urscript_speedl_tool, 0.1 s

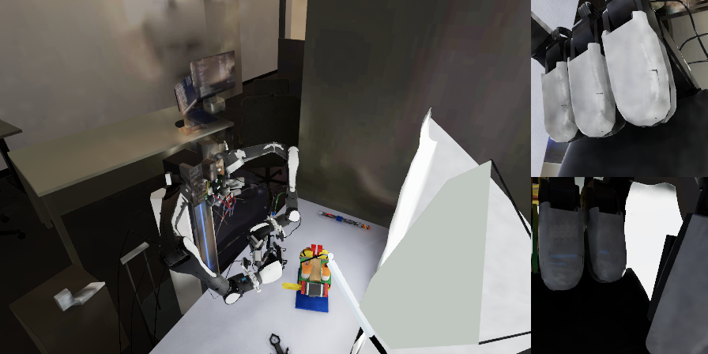R 11 878 910, 7 -66 74, -98 -17 -6, 35, tips 32 104 76, 35 44 80, 22 77 10, 38 76 -3, 52 74 -17. L -12 994 942, -5 81 -58, -97 -18 -17, 3, tips 33 -83 70, 34 -52 72, 21 -71 12, 35 -70 -1, 51 -70 -13. Camera 1092, 0 53 85, 100 0 0

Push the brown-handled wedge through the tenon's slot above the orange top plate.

speedl(in_tool([0.063, 0.004, -0.092, 0.03, 0.69, -0.12]), a=5) # right
rq_move(170) # right
set_thumb([0.000, 0.000, 0.000]) # right
set_index([0.000, 0.000, 0.000]) # right
set_middle([0.000, 0.000, 0.000]) # right
set_ring([0.000, 0.000, 0.000]) # right
set_little([0.000, 0.000, 0.000]) # right
speedl(in_tool([0.000, 0.000, 0.000, 0.00, 0.00, 0.00]), a=5) # left
rq_move(255) # left
set_thumb([0.000, 0.000, 0.000]) # left
set_index([0.000, 0.000, 0.000]) # left
set_middle([0.000, 0.000, 0.000]) # left
set_ring([0.000, 0.000, 0.000]) # left
set_little([0.000, 0.000, 0.000]) # left
